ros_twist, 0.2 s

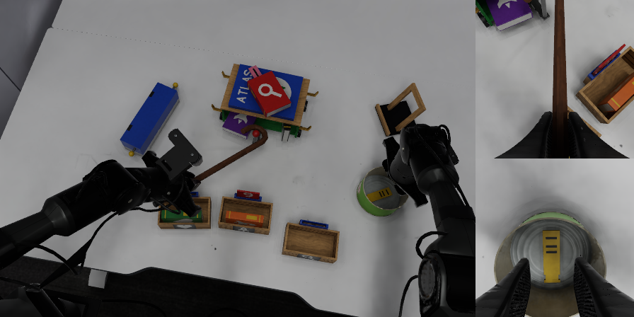R 391 -313 93, 9 -15 -99, -87 -50 -1, 30. L 286 102 163, 41 -33 -85, -63 -78 0, 11. Camera 30 -37 944, 38 7 -92, 19 -98 0

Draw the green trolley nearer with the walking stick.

right_twist: {linear: {x: 0.000, y: 0.000, z: 0.000}, angular: {x: 0.00, y: 0.00, z: 0.00}}
right_gripper: {position: 0.030}
left_twist: {linear: {x: -0.016, y: -0.002, z: 0.089}, angular: {x: -0.03, y: -0.06, z: 0.00}}
left_gripper: {position: 0.000}
